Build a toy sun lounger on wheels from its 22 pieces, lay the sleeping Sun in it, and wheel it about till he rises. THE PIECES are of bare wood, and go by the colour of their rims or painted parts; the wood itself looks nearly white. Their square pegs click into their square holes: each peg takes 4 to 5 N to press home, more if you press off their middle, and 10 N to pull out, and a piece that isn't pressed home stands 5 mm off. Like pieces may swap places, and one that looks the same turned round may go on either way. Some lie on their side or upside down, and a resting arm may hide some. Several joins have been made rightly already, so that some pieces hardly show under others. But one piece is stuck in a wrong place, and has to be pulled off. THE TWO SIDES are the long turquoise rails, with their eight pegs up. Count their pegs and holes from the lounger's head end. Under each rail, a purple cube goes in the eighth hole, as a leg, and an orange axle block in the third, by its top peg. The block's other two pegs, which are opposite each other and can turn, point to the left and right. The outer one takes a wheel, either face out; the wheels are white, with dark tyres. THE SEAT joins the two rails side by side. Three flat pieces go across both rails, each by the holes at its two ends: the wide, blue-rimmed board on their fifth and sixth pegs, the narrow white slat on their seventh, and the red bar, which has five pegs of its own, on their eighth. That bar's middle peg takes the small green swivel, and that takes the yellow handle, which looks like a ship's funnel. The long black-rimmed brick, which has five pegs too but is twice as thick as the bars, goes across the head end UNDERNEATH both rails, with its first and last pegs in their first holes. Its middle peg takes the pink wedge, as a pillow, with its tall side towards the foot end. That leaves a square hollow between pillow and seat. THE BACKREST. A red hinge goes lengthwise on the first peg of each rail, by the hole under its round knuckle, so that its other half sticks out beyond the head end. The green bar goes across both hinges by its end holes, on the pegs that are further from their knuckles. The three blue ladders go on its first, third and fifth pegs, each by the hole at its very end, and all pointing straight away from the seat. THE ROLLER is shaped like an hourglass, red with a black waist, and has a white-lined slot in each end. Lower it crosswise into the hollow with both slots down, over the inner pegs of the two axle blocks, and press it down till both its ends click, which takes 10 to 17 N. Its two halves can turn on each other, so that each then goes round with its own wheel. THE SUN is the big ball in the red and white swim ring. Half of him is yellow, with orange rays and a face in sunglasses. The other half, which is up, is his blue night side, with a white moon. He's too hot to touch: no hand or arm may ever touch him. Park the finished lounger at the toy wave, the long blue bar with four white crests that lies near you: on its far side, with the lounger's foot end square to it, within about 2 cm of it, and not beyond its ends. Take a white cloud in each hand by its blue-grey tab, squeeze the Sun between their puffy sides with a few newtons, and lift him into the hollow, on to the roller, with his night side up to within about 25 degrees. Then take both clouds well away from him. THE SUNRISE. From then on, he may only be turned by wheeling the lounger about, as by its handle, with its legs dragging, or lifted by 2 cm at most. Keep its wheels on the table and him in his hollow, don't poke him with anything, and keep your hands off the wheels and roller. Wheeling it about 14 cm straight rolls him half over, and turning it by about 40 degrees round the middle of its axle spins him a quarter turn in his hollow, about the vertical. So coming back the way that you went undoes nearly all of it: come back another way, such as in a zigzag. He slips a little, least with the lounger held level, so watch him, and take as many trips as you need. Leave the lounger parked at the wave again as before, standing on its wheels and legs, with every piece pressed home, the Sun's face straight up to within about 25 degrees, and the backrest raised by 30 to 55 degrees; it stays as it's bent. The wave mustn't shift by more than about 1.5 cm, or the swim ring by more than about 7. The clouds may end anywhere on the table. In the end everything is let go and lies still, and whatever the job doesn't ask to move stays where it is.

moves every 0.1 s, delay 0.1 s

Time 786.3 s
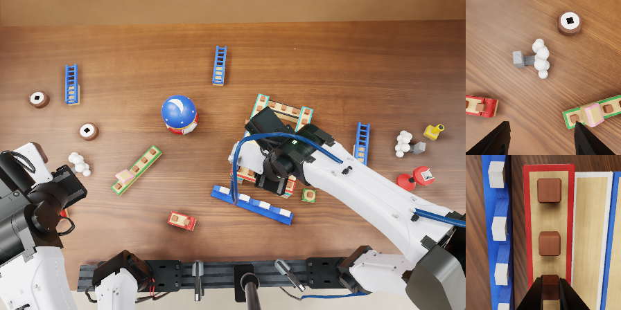C572 R518677297483598505532501595013 L410654290470582548584500554043

R502507500
R503504500
R502502501
R502502502
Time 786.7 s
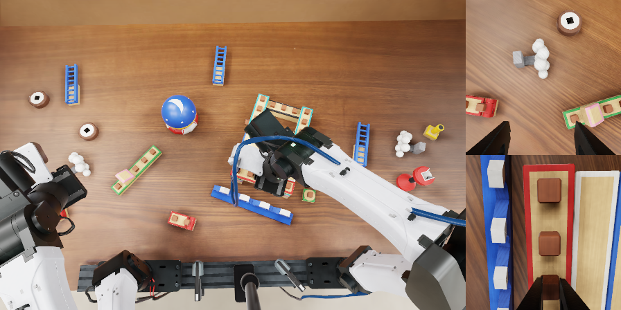C572 R518678297483598505531501595013 L410654290470582548584500554043

R502502502
R502502502
R502502501
R502501501
R502501501
hold
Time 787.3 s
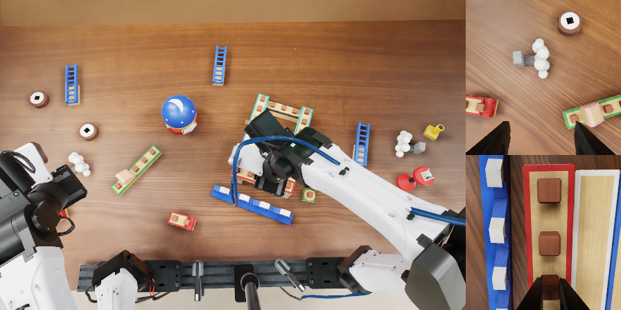C572 R518679297483598505532500595013 L410654290470582548584500554043

hold
hold
R501500502
R503501503499501500490
R502500502
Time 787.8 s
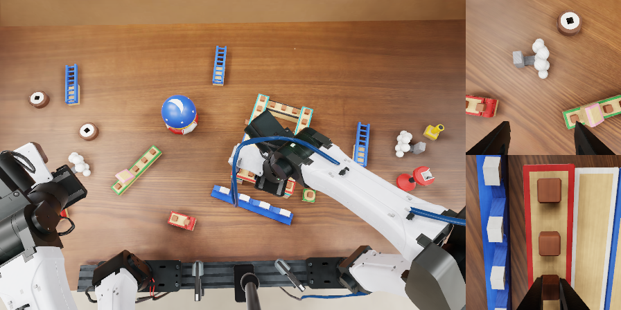C572 R518679297484599506532500595013 L410654290470582548584500554043

R501499502
R501498502
R501498502
R501498502
R501498502
R500498501
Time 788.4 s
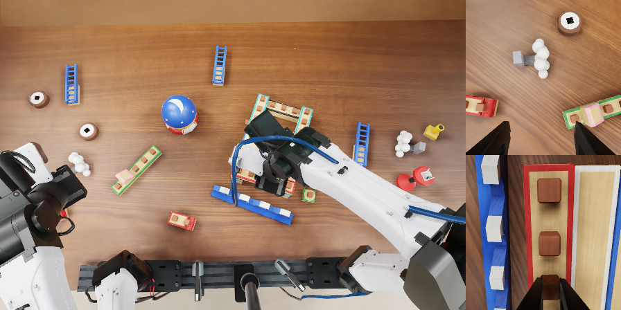C572 R518679297484599505532500595013 L410654290470582548584500554043

hold
R499498501
hold
R499498501
R499498501
R499498501
R497497501
R495497500501500501490
R495496501
R495497500
R496497500
R496497500
R497497501
R497497501
R497497501
R497497501
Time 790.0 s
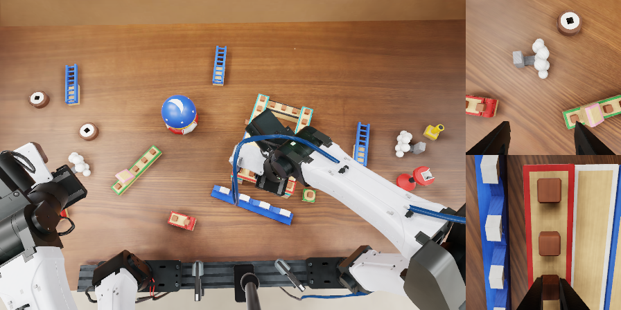C572 R519679297484599505532500595013 L410654290470582548584500554043

R498498501
R498498501
hold
hold
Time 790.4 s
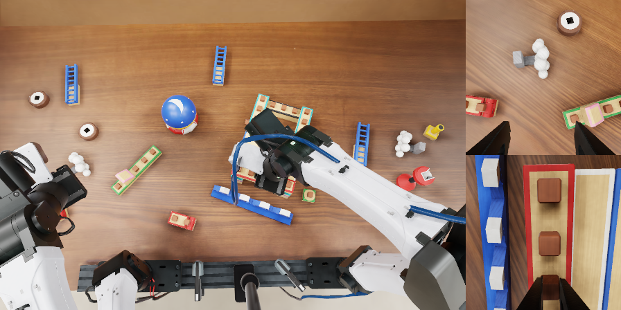C572 R518678297483598505532500595013 L410654290470582548584500554043

hold
R501502499
R501504498499500499490
R501505498
R502507498
R503508498498499498490
R503509498498499498490
R503509498498499498490
R503507498
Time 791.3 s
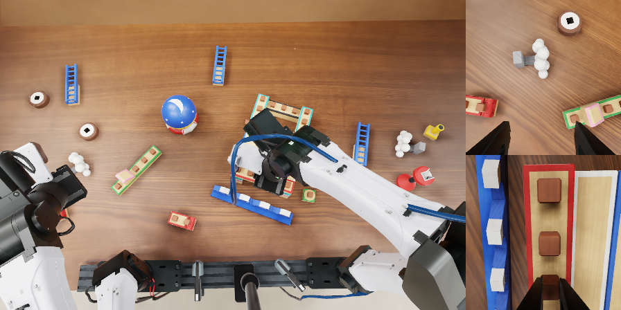C572 R518679297484599505532501595013 L410654290470582548584500554043

R503506498
R503506498
R503506498
R503505498
R503505498
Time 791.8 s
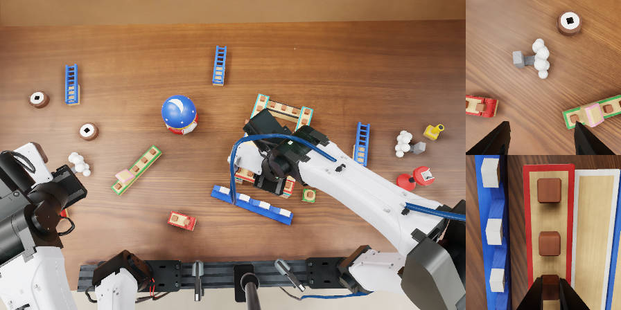C572 R518679297484599504532501595013 L410654290470582548584500554043

R503504498
R503504497
R502504497
R503504497
R503504497
R502504497
R503504497
R503504497
R503504497
R504504496
R505504497
R505504497499501498490
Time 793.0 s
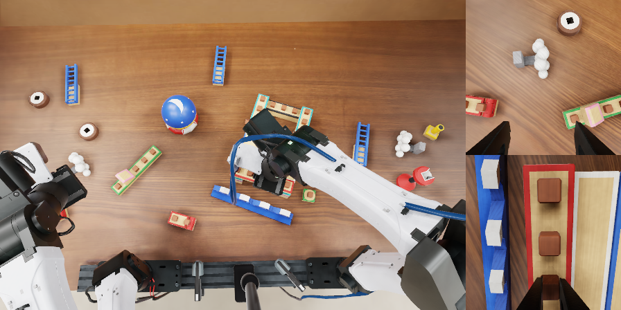C572 R517680297484599505531501595013 L410654290470582548584500554043

R505504496
R506504496
R506504496
R506504496
R506504496
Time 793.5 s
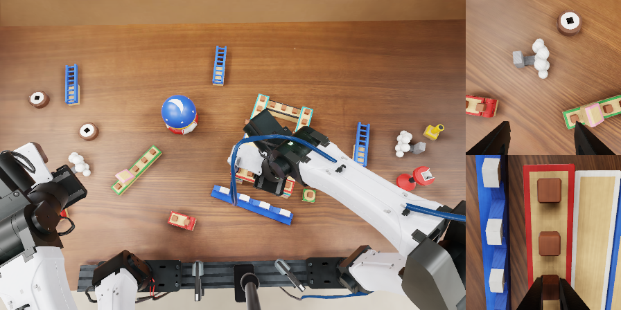C572 R518680297484599505531500595013 L410654290470582548584500554043

R505504496
R505504497
R505504497
R505504497
R505504497
R505504497
R505504496
R505504496
R505504497
R505504497
R505504497
R505504497
R505504497
R505504497
R505504496
R505504497
R504501498
R504498499499502499490
R502495500500501500490
R500492501
R499492501
R500492501
R500492501
R499492501
R499492501
R500492501
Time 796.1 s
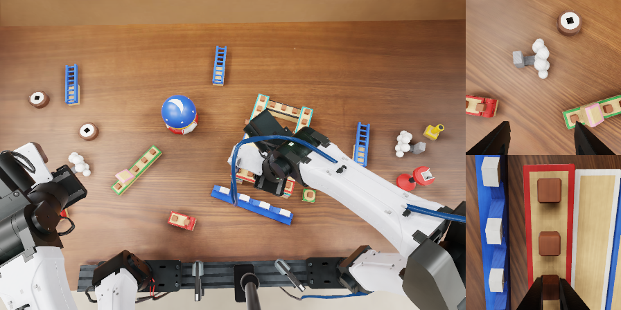C572 R518680297484599505531500595013 L410654290470582548584500554043

R499493503
R498493503
R497494504502501502490
R497494504503501502490
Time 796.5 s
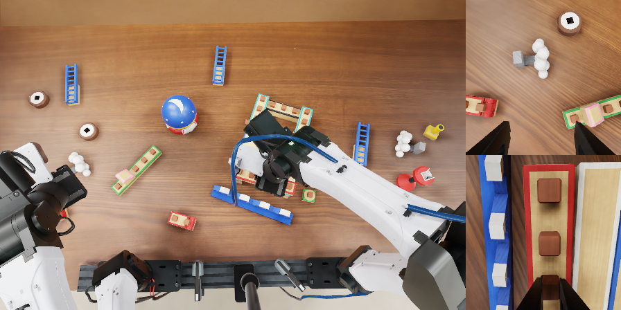C572 R519679296485599503531501595013 L410654290470582548584500554043

R497494504503501502490
R498495504
R498495503
R498497502
R498498502
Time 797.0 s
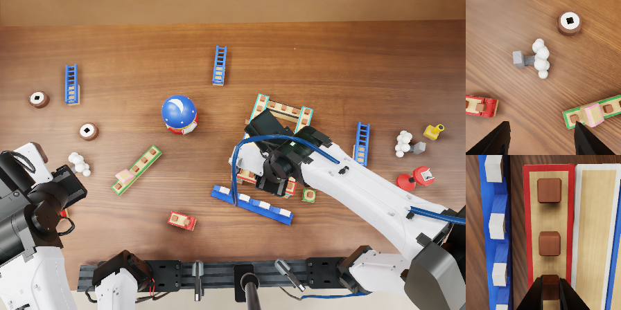C572 R519678296484599505531501595013 L410654290470582548584500554043

R498498502
R499499502
hold
hold
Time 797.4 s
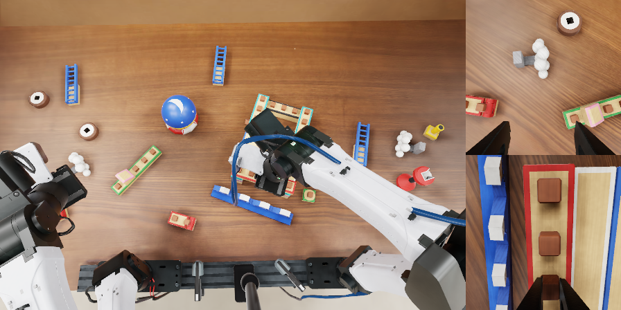C572 R518678297484599505532500595013 L410654290470582548584500554043

hold
R500503501499500500490
R500505502498500499490
R501505501
R501505501
R502506500
R502506500
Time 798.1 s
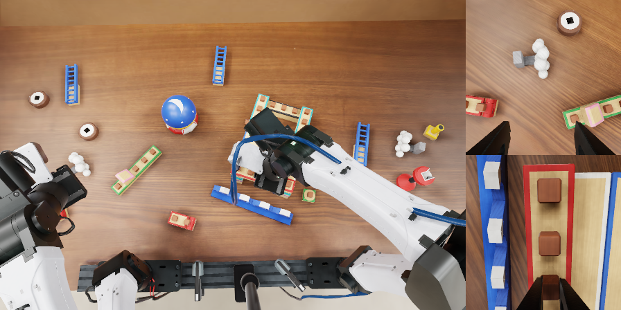C572 R518677298483598506532499595013 L410654290470582548584500554043

R502506500
R502507499
R502506499
R501504499
R501502499
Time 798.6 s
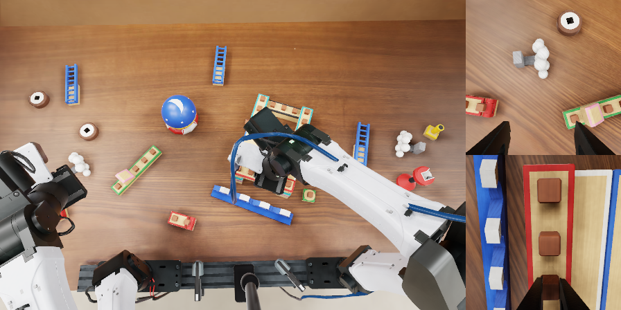C572 R518678298484599505532500595013 L410654290470582548584500554043

R501502499
R501502499
R501502499
R501502499
R501502499
R501502499
R501502499
R501502499
R501502499
R500503497
R500504495499499499490
R500504495
R500504495
R501504496
R501504496
R502503496
R502503496
R502503496
R502503497
R502503497
R502503497
R502503497
R502503497
R502503497
R502504495
R503504494
R503504494
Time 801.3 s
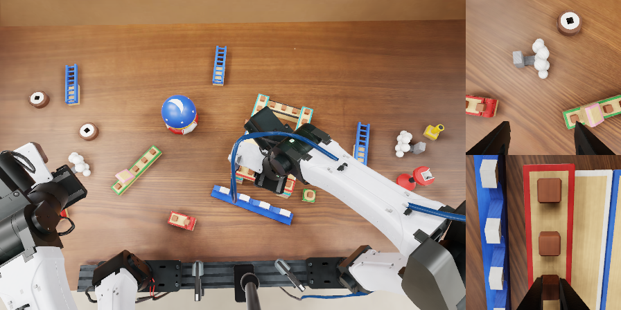C572 R518679297484599504532501595013 L410654290470582548584500554043

hold
hold
hold
R501498501
R502497503501501500490
R501497503
R501497503
R501497503
R501497503
R501497503
R501497502
R500497502
R500497502
R500497502
R499497502
R499497501
R499497501
R499497502
R498497502
R498497503
R498499503
R498500503
R499501502500500500490
R500502501
R500502501
R500502501
R500502501
R500502501
R500502501
R500502501
R500502501
R500502501
R500502501
R500502501
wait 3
R501502502
R502502503499501500490
R500502501
R497502498499499500490
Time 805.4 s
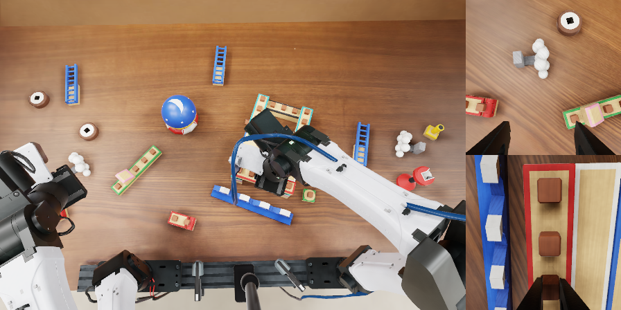C572 R519680297485599504532501595013 L410654290470582548584500554043

R499502500
R501502502499500499490
R499502500
R497502499
R498502500
R500502501
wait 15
R499499500
R498497500500499500490
R497495500501499500490
R497493499
R497493499
R497493500
R497493500
R497493501
R497493501
R497493500
R497493502
R496493502
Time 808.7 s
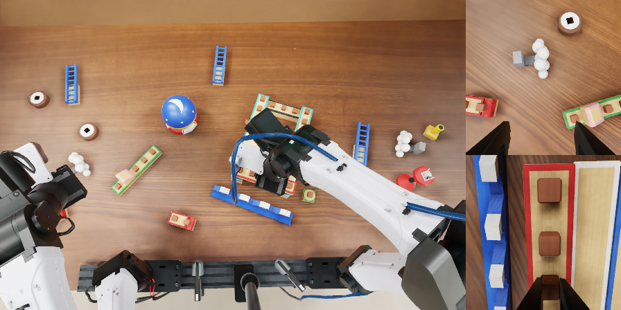C572 R519679297485599504532501595013 L410654290470582548584500554043

R496494502
R496495502
R498496501
R498497501
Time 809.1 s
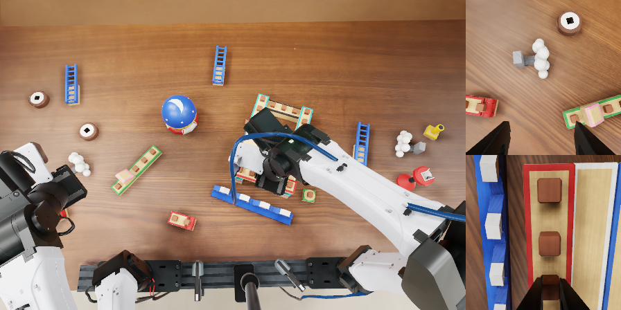C572 R519678297486599504532501595013 L410654290470582548584500554043

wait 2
R499500499
R498502499
R499501499
hold
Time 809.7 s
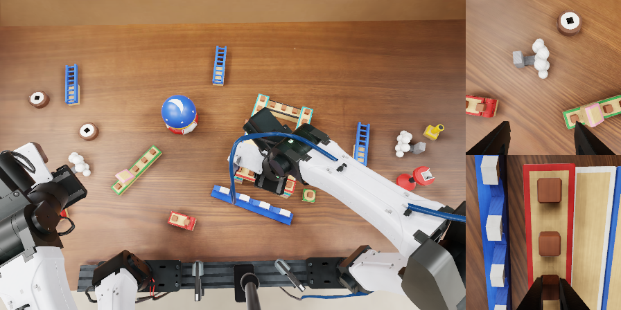C572 R518678297485599504532500595013 L410654290470582548584500554043

hold
hold
hold
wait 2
R501502499
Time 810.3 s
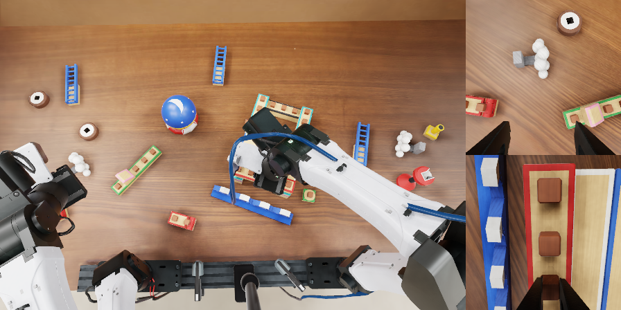C572 R518678298485599505532500595013 L410654290470582548584500554043

R501502499
R501502498
R501502498
R501502498
R501502498
R502503497499500499490
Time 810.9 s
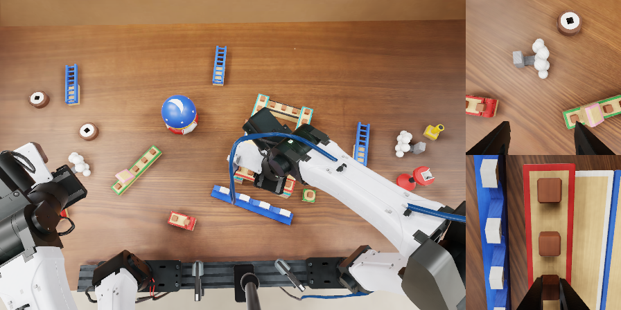C572 R518678298485599505532500595013 L410654290470582548584500554043

R503504497
R502503498
hold
hold
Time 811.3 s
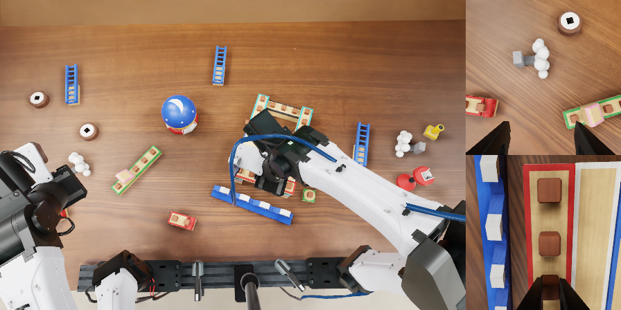C572 R519679297486599504532501595013 L410654290470582548584500554043

hold
R500499502
R500498503
R500498503
R500498503
R500498503
R499498503
R499498502
R499498502
R499498502
R499498502
R498498503
R499498502
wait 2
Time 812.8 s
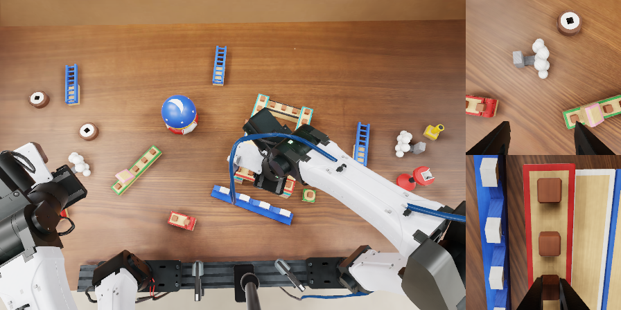C572 R518678298485599505532500595013 L410654290470582548584500554043

hold
R501503500499501499490
R501505500
R501506500
R502507499498501498490
R503508498497501498490
R503510498497501497490
R503509498497501498490
R503508499498501498490
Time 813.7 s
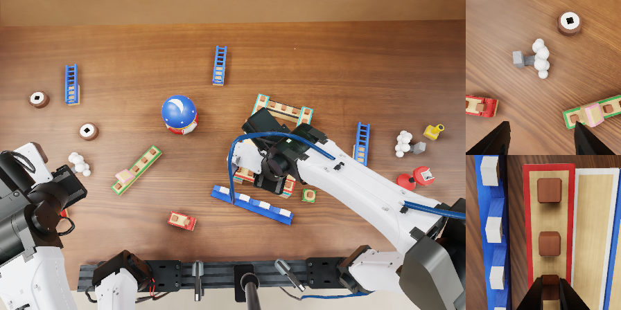C572 R518679297486599503532501595013 L410654290470582548584500554043

R502505499
R502504499
R502504499
R502504499
R503504499
R502504499
R502503499
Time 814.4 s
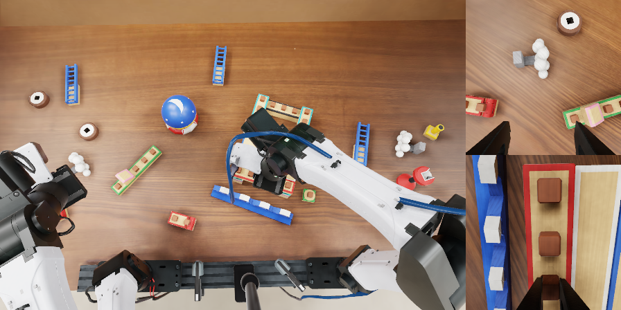C572 R518680297487599502532502595013 L410654290470582548584500554043

R502503499
R502502499
R502502499
R502502499
R502502499
R502502499
R502502499
R502502499
R502502499
R502501499
R501501499
R501501499
R501501498
R501501498
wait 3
R500503499501500501490
R499506500503500502490
R501507499
R502509498
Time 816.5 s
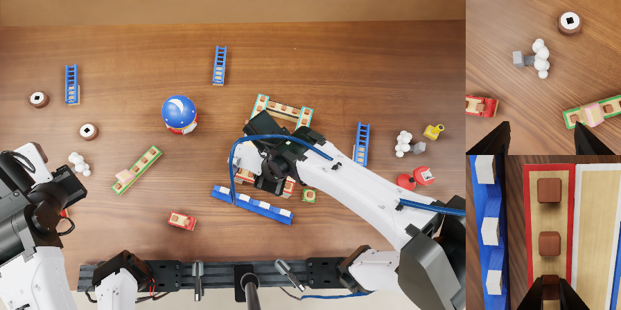C572 R518682297485599504532501595013 L410654290470582548584500554043

R502510497499500499490
R502509497
R502509497
R502509497
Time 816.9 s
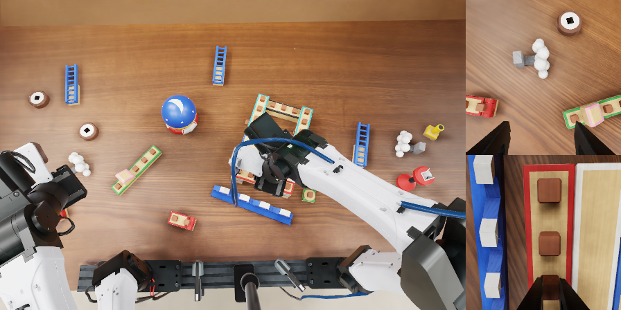C572 R518682297484599505532500595013 L410654290470582548584500554043

R502509497
R502509497498500498490
R502509497498500498490
R502509497498500498490
R502509497498500498490
R502509497498500498490
R502509497498500498490
R502509497498500498490
R502509497498500498490
R502509497498500498490
R502509497498500498490
R501503499
R500498500499500499490
R499498501500500500514
R498498501500500500509
R498498501500500500507
R497499499
R497499500
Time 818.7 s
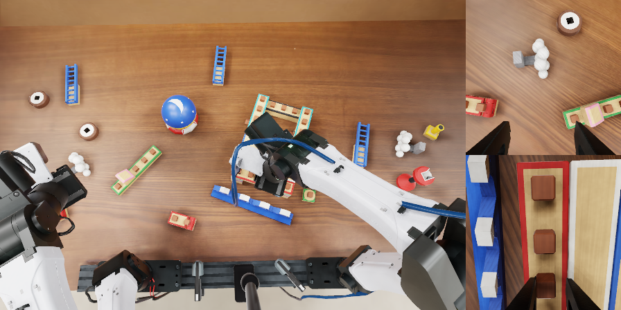C572 R519682298485599506533499594022 L410654290470582548584500554043

R497499500
R497499500
R497498500
R498499500
R498499501
R498499501
R498498501
R498498501
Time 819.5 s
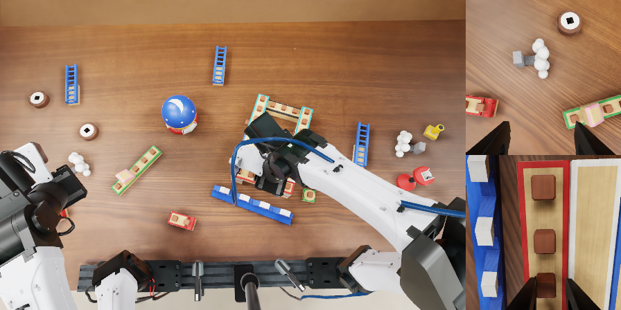C572 R519682298485599506533499594022 L410654290470582548584500554043

R498499501
R498498501
R498499501
R498499501
R498499501
R498499501
R499499501
R499492501501500502500
R500486501503500503500
R501476501502500502500
R502466502503500502500
R510462506504499503534
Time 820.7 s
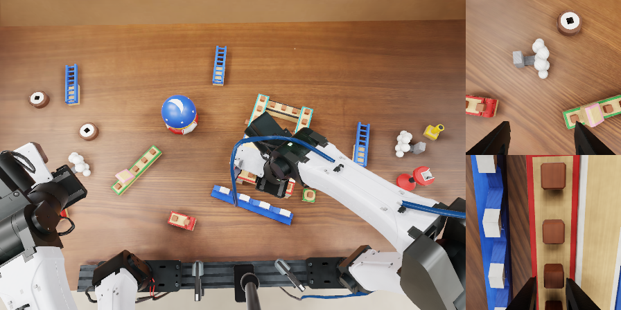C572 R520681296487599502533502594022 L410654290470582548584500554043

R520464508505498503534
R532477506505496502516
R536487504505494503500
R533494500505493502500
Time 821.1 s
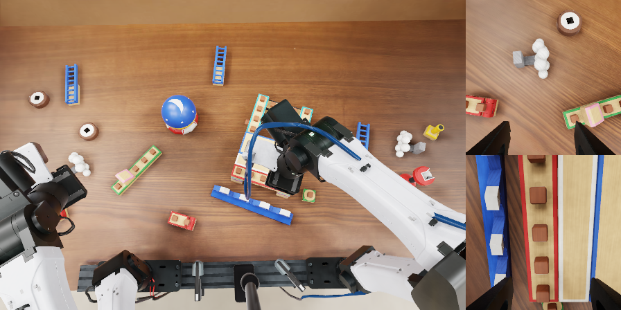C572 R527673297486599503534502594055 L410654290470582548584500554043

R535506491502493500500
R536513486501492500500
R539517485501492500500
R533518486503492501500
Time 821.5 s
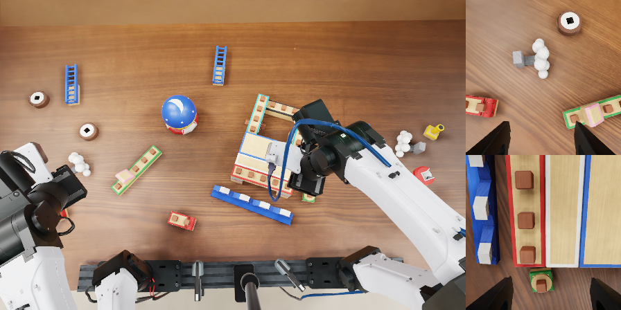C572 R539675295486599502531503595055 L410654290470582548584500554043

R525518488504492501500
R520517488503493501500
R516514490502494501500
R512510492502495501500
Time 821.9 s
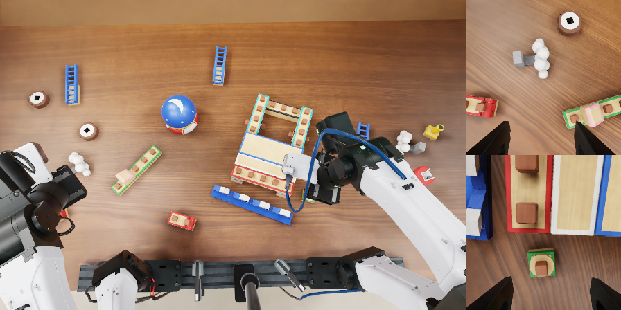C572 R547681292485599502527502596055 L410654290470582548584500554043

R509509493503496501500
R508508494503497501500
R507508494503497500500
R507508495502498500500
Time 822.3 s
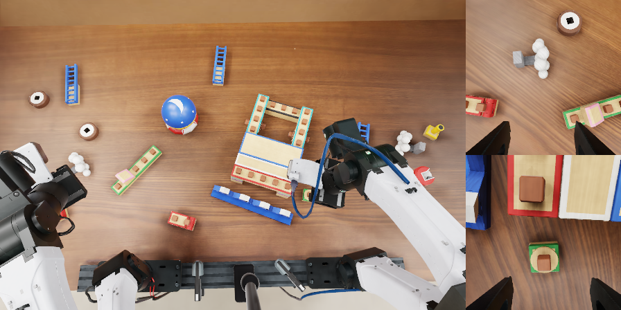C572 R550684290484599502525502597055 L410654290470582548584500554043

R507508494502498500500
R507508494
R506506495
R504504496
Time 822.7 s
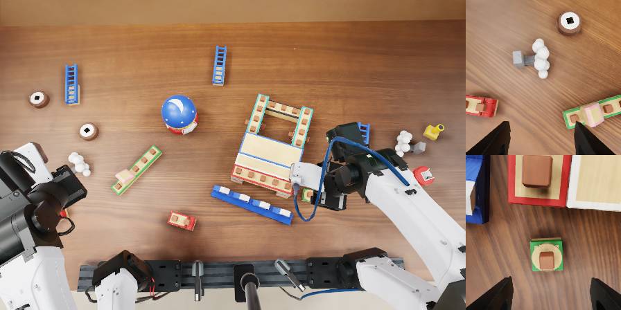C572 R551686289484599502524502597055 L410654290470582548584500554043

R503502498503499501500
R502501497
R502501498
R502501498
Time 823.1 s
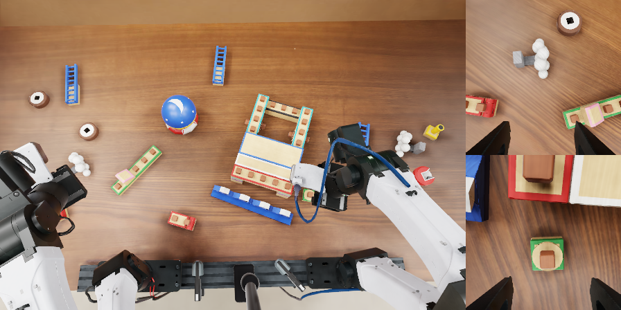C572 R552686289483599503523501597055 L410654290470582548584500554043

R502501498
hold
hold
hold
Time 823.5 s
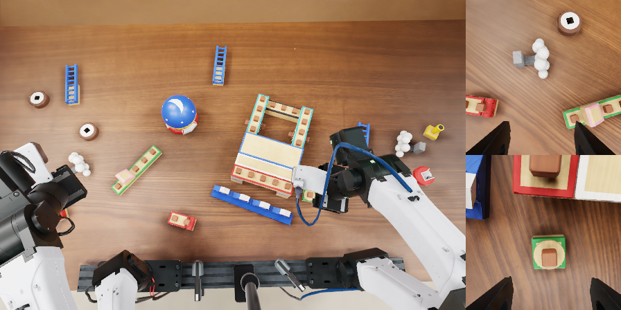C572 R552687288483598504523500597055 L410654290470582548584500554043

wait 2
R498509498499496499500
R495516497498493499500
R496516494497493499500
R496517494496496499500
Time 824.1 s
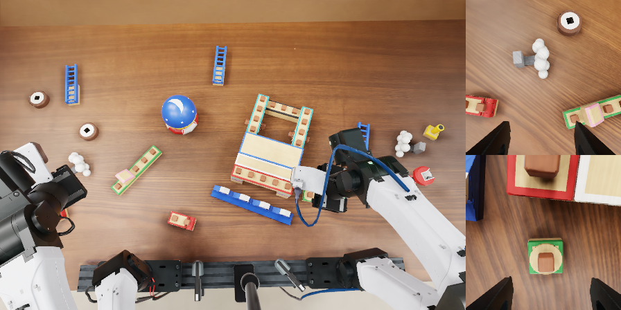C572 R552689289483598505520499598055 L410654290470582548584500554043

R496516496497499499500
R496515497497500499500
R497514495497500499500
R497512496497501499500
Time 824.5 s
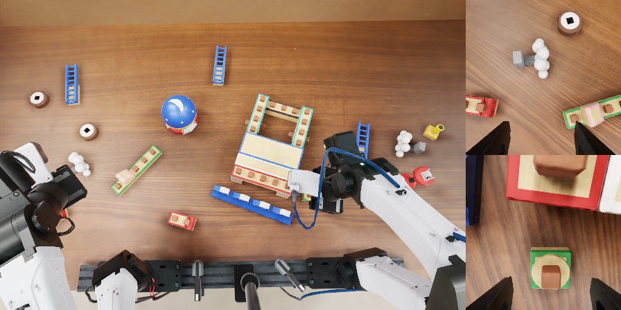C572 R551694288483598504518499598055 L410654290470582548584500554043

R498512496497501499500
R498511497497501499500
R497508499498501500500
R497506501500501500500
